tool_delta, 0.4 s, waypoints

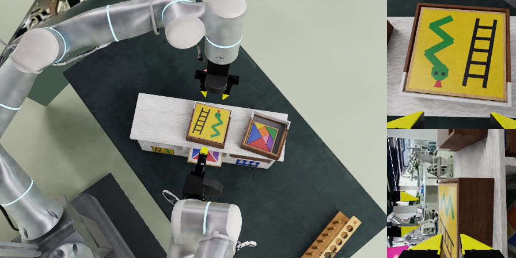R 33 1312 314, 24 28 93, -7 96 -27, 12. L 71 1280 506, -4 96 -29, -99 0 15, 50. Camera 1533, 0 96 29, 100 0 0

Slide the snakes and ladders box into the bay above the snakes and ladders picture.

R504534506520493500554 L488502535500500500499
